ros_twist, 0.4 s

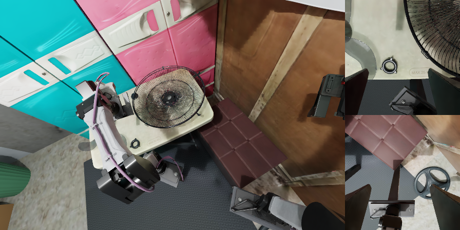R 279 -275 316, 47 0 -88, 0 -100 0, 87. L 152 433 217, 41 38 -83, 61 -79 -6, 87. Camera -7 -12 730, 37 35 -86, 35 -91 -22

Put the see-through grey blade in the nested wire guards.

right_twist: {linear: {x: 0.000, y: 0.000, z: 0.000}, angular: {x: 0.00, y: 0.00, z: 0.00}}
right_gripper: {position: 0.087}
left_twist: {linear: {x: -0.063, y: 0.080, z: -0.052}, angular: {x: 0.04, y: -0.06, z: 0.33}}
left_gripper: {position: 0.087}
